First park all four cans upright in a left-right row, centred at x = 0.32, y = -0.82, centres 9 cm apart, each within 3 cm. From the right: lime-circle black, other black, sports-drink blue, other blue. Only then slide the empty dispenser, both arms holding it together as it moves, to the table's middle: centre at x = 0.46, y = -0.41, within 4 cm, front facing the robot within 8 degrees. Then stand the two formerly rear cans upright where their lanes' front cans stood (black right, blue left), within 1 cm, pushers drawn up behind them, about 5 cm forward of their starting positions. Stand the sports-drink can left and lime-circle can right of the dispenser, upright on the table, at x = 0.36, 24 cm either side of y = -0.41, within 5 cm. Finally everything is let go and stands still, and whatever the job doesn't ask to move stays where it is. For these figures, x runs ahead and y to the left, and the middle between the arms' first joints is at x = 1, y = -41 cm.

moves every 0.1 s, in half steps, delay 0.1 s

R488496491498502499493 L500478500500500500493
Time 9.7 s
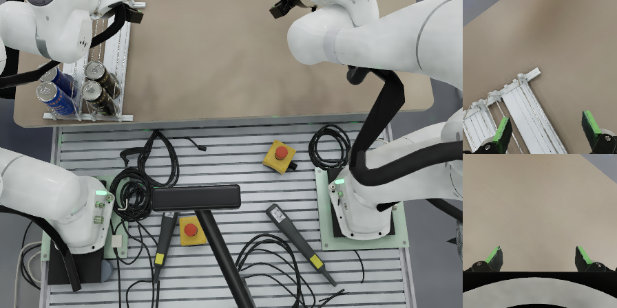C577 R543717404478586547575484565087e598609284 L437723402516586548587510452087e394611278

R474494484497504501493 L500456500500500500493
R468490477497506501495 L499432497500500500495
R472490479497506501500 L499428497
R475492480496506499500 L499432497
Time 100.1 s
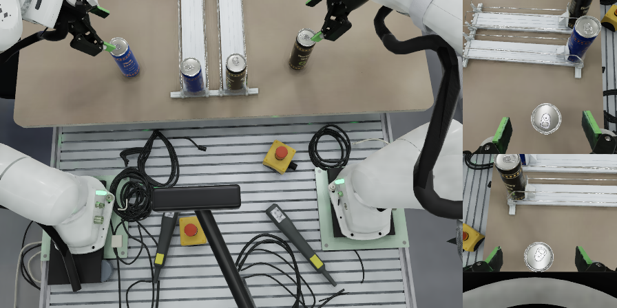C577 R552701374451587497493500600087e618615264 L437703370556582512521500402087e373619251

done
